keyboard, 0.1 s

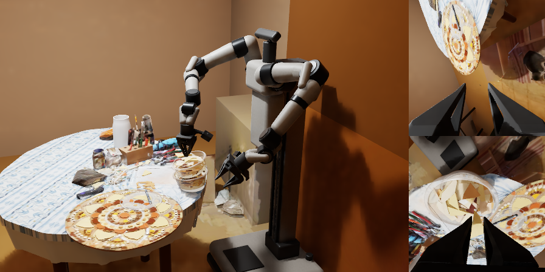R -74 692 1678, -2 100 2, -29 1 -96, 20. L 63 689 1404, -70 71 6, 71 70 -6, 40. Camera 870, 0 34 94, 100 0 0

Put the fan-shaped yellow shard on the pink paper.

R> x13
